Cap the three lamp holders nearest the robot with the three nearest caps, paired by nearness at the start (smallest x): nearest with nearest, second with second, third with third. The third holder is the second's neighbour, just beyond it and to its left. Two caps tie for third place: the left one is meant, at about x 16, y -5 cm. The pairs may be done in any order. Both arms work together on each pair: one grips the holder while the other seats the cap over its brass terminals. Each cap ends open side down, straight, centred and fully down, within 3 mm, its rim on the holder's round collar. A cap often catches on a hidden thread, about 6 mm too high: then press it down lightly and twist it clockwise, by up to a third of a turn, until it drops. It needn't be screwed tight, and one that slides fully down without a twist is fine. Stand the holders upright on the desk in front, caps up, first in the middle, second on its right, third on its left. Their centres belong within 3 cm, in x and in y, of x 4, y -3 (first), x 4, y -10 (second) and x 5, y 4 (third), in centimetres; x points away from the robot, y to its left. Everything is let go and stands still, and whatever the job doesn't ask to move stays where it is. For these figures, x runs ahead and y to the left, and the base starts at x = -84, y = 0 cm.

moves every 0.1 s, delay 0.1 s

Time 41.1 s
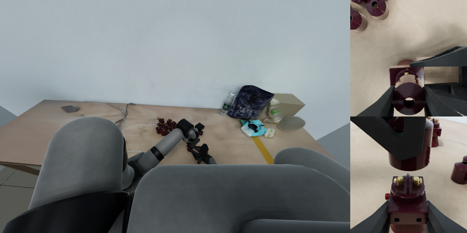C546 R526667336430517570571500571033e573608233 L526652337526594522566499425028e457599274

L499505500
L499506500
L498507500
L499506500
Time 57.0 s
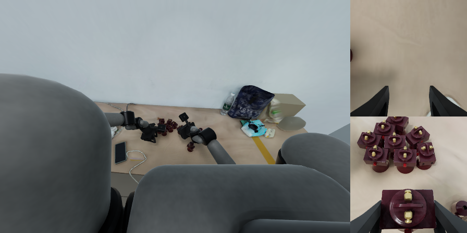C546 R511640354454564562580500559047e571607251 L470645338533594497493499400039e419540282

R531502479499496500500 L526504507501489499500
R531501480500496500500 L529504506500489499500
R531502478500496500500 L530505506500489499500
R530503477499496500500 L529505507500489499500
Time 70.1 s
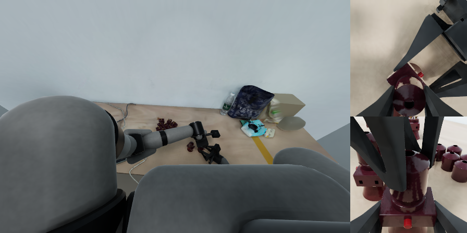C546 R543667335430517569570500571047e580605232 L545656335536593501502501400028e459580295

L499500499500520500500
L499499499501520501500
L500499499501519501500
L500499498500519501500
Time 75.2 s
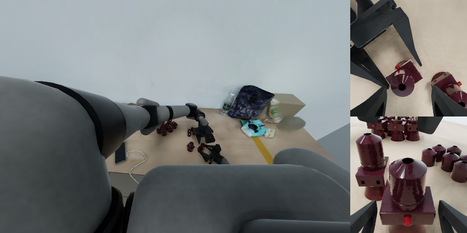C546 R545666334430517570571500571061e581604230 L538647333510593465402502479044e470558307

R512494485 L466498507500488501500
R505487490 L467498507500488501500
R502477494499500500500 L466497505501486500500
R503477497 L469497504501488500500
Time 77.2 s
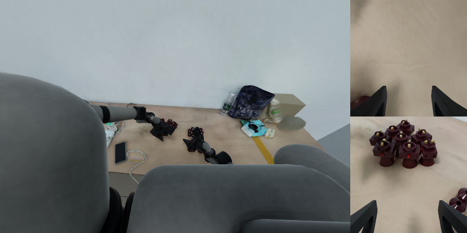C546 R517648346441541570577501564061e581604237 L481645340530594481448500415044e426542290

R466497520496503497500 L469496505501487500500
R481494516498502498500 L475498504501491501500
R483495516498503497500 L478497504500491500500
R477499517497503495500 L477497504500489499500
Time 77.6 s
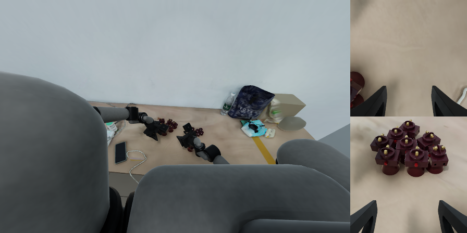C546 R507649351445547569579501562061e573607245 L472644342532594486460500408044e423540287

R465497520496503497500 L469497505501487500500
R480493517499502498500 L476500501500491501500
R482494516499503497500 L481499501500493501500
R477500516496503496500 L483498503500492500500
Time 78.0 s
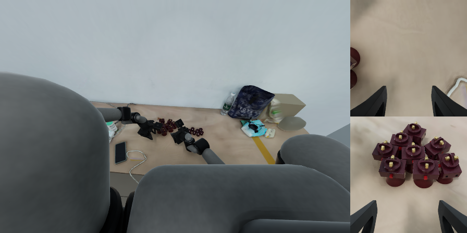C546 R497649357449553568580501559061e564608253 L463643343533594490471500404044e420539284

R465497519495503497500 L479498504500491500500
R479492516 L484499502500494500500
R482495515499502498500 L489500500500496500500
R482503512497502496500 L491500501500496500500
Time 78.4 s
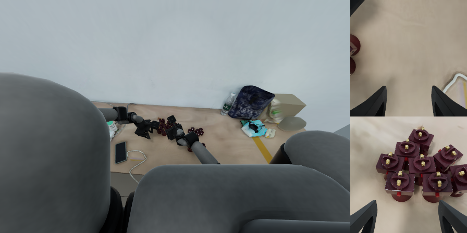C546 R487649362452558566582502557061e555608261 L459643343534594492478500403044e419538283

R479502512497502497500 L491500502501496500500
R482495512499502499500 L492500502501497501500
R491501510 L494500501
R495507505498501498500 L496500500
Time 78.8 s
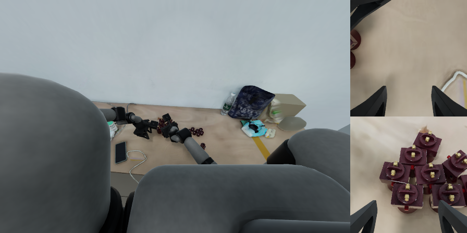C546 R479650365455561565583503556061e548606266 L458643344534594493480500402044e419538282

R496508504e486499501 L497500500
R497505504499501498500e487499500 L497499500
R495503502 L498500500
R497506499
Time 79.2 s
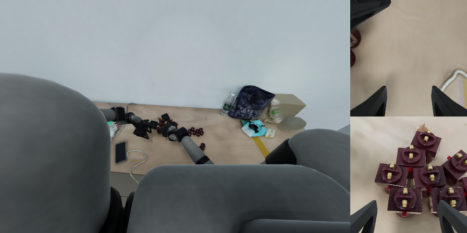C546 R479652367457563565584501555061e545606267 L457643344534594494481500402044e419538282

R499508499
R499507499500501499500
R500506500
R500503500
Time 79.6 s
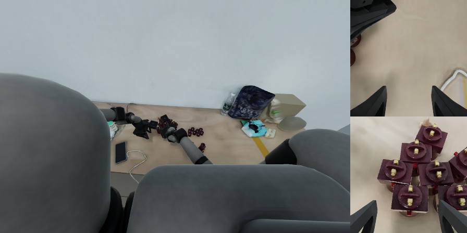C546 R478655366457564564584501555061e544606267 L457643344534594494481500402044e419538282

R502501500
hold
hold
hold
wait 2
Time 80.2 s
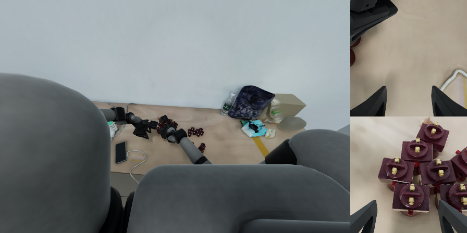C546 R478656366458564564584501555061e544606267 L457643344534594494481500402044e419538282

hold
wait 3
R499503502
R499506503
R498510505
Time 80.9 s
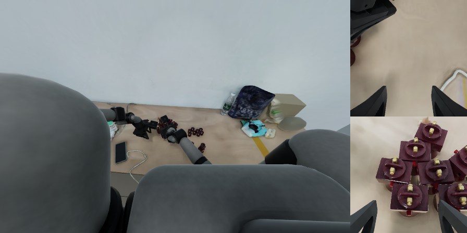C546 R478657367458564564584501554061e543606267 L457643344534594494481500402044e419538282

R497511506
R496509506
R496506506
R496505506
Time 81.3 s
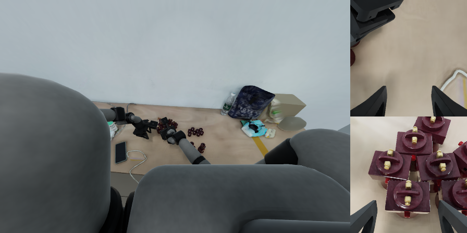C546 R478662368459564565585500553061e541605269 L457643344534594494481500402044e419538282

R496506506
R495506505
R495505505
R495504504
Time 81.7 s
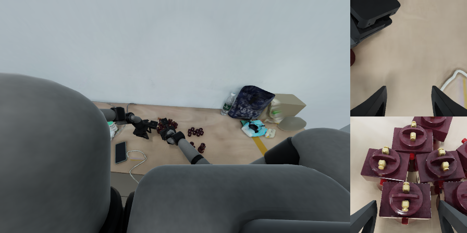C546 R477666370460565565585500553061e539604271 L457643344534594494481500402044e419538282

R495503504e492497503
R495501503e493498501
R495498501
R496500498
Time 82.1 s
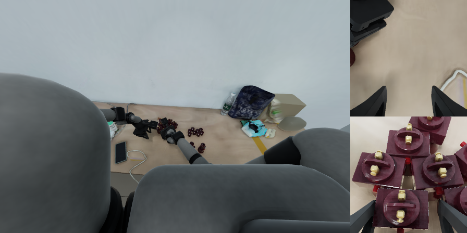C546 R477667372460564566585499553061e538603272 L457643344534594494481500402044e419538282

R497500498
R497500498499499501480
R497500499499499501480
R499500499499499501489
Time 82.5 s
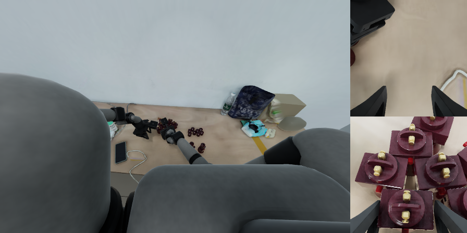C546 R477667372459564565585500553048e537603272 L457643344534594494481500402044e419538282

R499499499499500501493
R501495498500500500493
R503493495500500500493
R503483495
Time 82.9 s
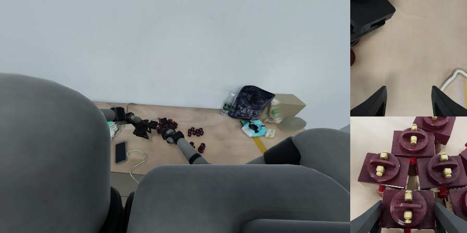C546 R477665371458564565584500554048e538603271 L457643344534594494481500402044e419538282

R504478495
R508480490
R512485485
R519498473 L502499502500498500500
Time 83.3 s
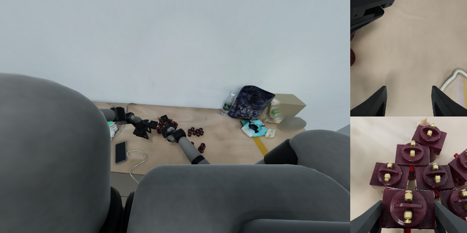C546 R479656368458563565584501554048e542606265 L457643344534594494481500402044e419538282

R522505467 L504500504500497500500
R521506470 L504500504
R520506471 L510501508500496499500
R521504470 L515502512500493499500
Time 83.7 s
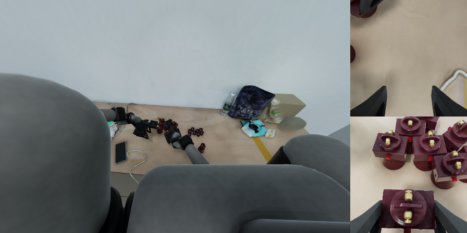C546 R487658357458564565584501554048e550609255 L457643345533594495487500401044e419539283

R522505468 L517502513500492499500
R523508467499500499490 L520503516500490499500
R523507468 L523504520500488500500
R521505472500500500504 L525504519501489500500
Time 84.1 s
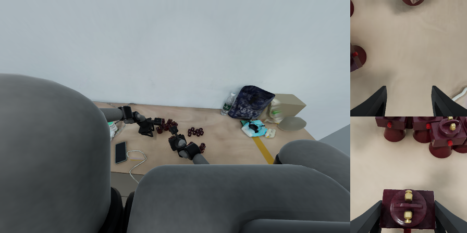C546 R495660345457564564584501555047e558610244 L464645352534594500502499400044e422542286

R518506476 L527505520501488499500
R516507479500500500490 L527507522500485499500
R510505485 L523505517500489499500
R506507493500500500504 L527505515500489499500
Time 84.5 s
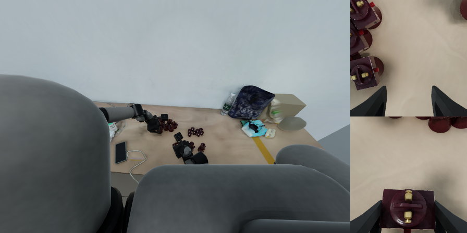C546 R501663336458564564583501555047e563610237 L474647360534594507519500402044e427548291

R502509499 L528506518500485500500
R502507501 L522504514500489500500
R501507500499501500490 L530505509500490498500
R501505502 L530507512500484499500
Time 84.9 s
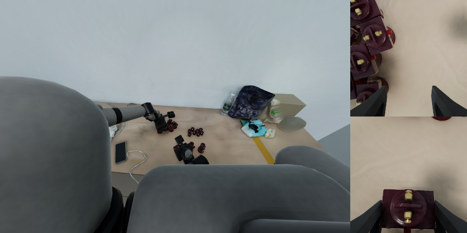C546 R502666335458565564583500555047e564610235 L483649365532594513536500407044e434554295

R500503502500501500504 L520506508499489500500
L530505502499491499500
L532505504500485499500
L523505503500489499500
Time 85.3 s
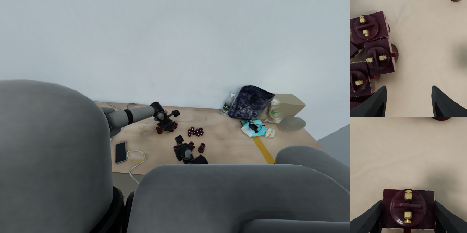C546 R501667336458564564584501555047e564610236 L492651369527594520555501417044e440561298

L530506496499490498500
R501500500500500500490 L530507497500485500500
L524507497500489500500
R501500500500500500504 L533507491499491498500
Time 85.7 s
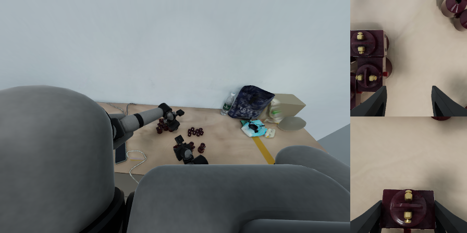C546 R501667336458564564584501555047e564610236 L503654368525594523567500426044e446569298

L531505493499486499500
L526505493499488499500
L532506490499490498500
L526505494500489500500
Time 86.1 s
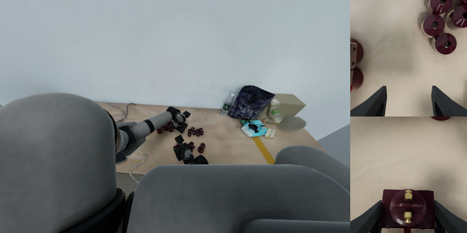C546 R501667336458564564584501555047e564610236 L512656366521594528579501439044e455579296

L524506494499490500500e528529487
R500499500500500500490 L521504493499494498500e523527485
R500500500500500500504 L517503494500495498500
L515501496500495499500
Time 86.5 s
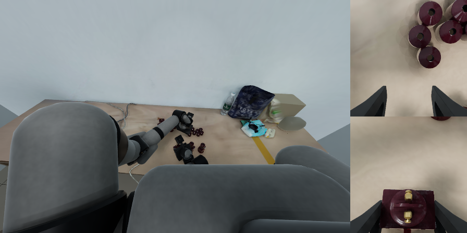C546 R501667336458564564584501555047e564610236 L519658364517594529586500448044e464588292

L514500498500495500500e527520484
L515499497500496499500
L515500497500497498500
L509499499500497499500
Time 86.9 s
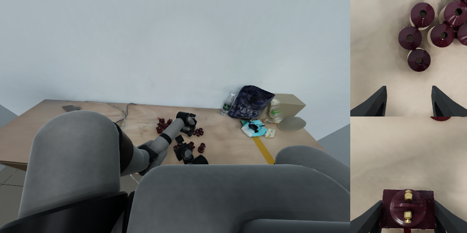C546 R501667336458564564584501555047e564610236 L523659363516594529588500453044e471594287

L506498500501497500500
L507498500501497499500
L508499500500497499500
L504498501e512503495
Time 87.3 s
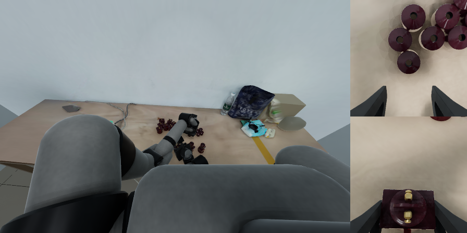C546 R501667336458564564584501555047e564610236 L525660362515594530590499457044e476597284

L502498502e507502496
L502499500
L501498501
L501497502
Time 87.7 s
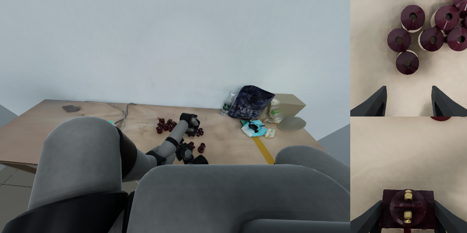C546 R501667336458564564584501555047e564610236 L526660362514594530591500458044e478597283

R500499500500500500490 L501498502
R500499500500500500504 L501498501
L500498501
hold
hold
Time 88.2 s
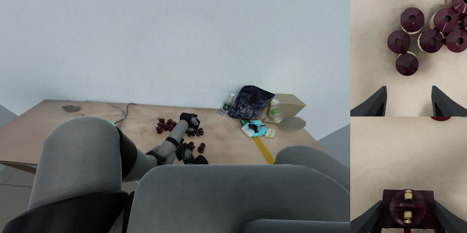C546 R501667336458564564584501555047e564610236 L526659362515594530591500458044e478597283

hold
R500499500500500500514 L500504502
R500499500500500500511 L501507503
R500499500500500500507 L501514506
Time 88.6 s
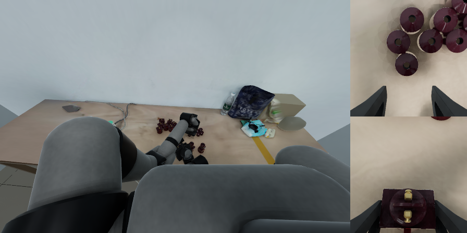C546 R501667336458564564584501555058e564610236 L526662362515594530591499458044e479597284

R500498501 L501516510e511496504
R500498501502500501500 L502514510e514497502
R500498500504500502500 L506511507
R500498500508500505500 L508514502
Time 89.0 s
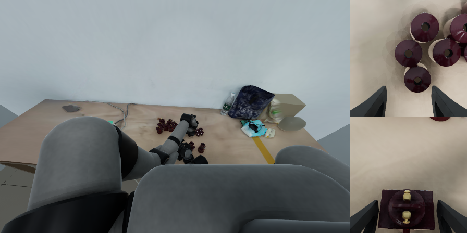C546 R501666337457561566584500554058e564610235 L526666366515594531591500458044e482595286

R500502497510500507500 L503514504
R501505495511501508500 L502509507
R499503495513500509500 L503504508e510496502
R498501495514500510500 L503501505e510500498
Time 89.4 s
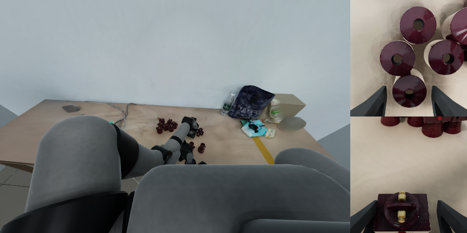C546 R502666337452544576585500553058e563610232 L526672367514594530591500458044e484594287

R498501496514500510500 L504500501
R498501497513500509500 L504501497
R497499498512500508500
R498498499508500506500
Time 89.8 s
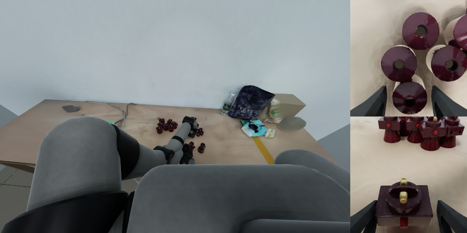C546 R502667336449523583585501552058e561610231 L527672367514594530591500458044e486594287

R497498500506500504500
R498497501503500502500 L501499500501501500478
R498497501 L500500500501500500478e503502497
R498497500 L501500500500500500488e504501497
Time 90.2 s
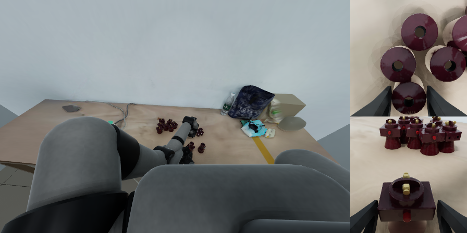C546 R502668335449518584586502552058e559610232 L527672368514594531590501457028e487594287

R498497501 L501501499499500500494
R498498500 L500499500500500500494
R498498500 L499500500500500500494
R499498500 L499500500500500500504
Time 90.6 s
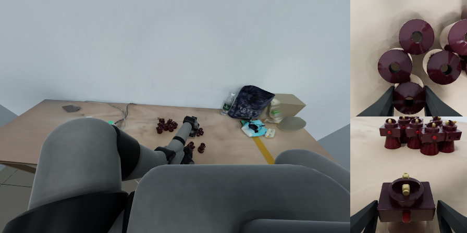C546 R502668335449518584585501552058e559610232 L528672368515594531591500458028e487595286

hold
L498495498
L497491496
R500499500501500500483 L497481495
R500499500501500500483 L499474494
R500499501500500500491 L491474493500504501500
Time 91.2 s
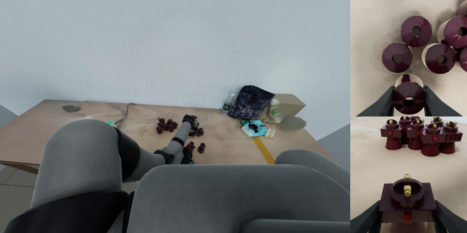C546 R502667335448517584585501552047e559610232 L527665366516594531591499458028e484597283

R500499501500500500494 L484477490501508501500
R500500500500500500494 L474485484500511501500
R500500500500500500494 L468485483500514501500
R500499500500500500504 L472488487500512502500
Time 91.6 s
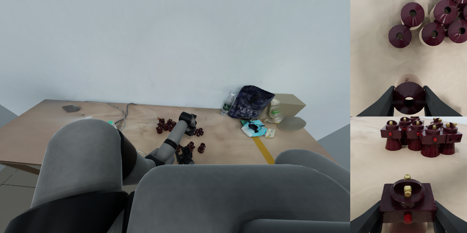C546 R502667336448517584585501552047e559610232 L521658360521594528583498445028e472599280

L473488486501512502500
L476486480501514501500
L478487482500513501500
L476489480500512502500
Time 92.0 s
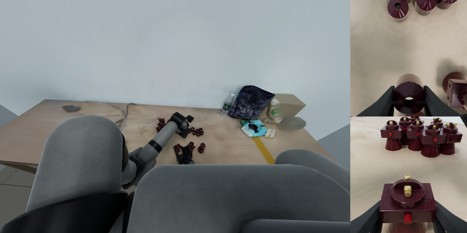C546 R502667336448517584585501552047e559610232 L512653353524594524572499431028e455597278

L481486474500514501500
L485486476501513501500
L485491481501511501500
L490491482501510500500
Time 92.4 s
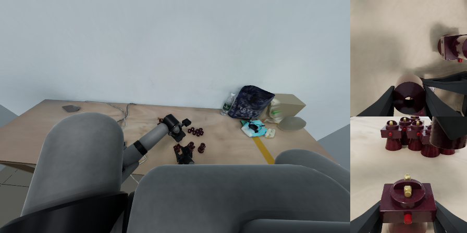C546 R502667336448517584585501552047e559610232 L506649343527594520560500420028e441591276

L492491483500509500500
L494493488500507500500e481482502
L496496491500505500500e485484503
L495498495502504501500
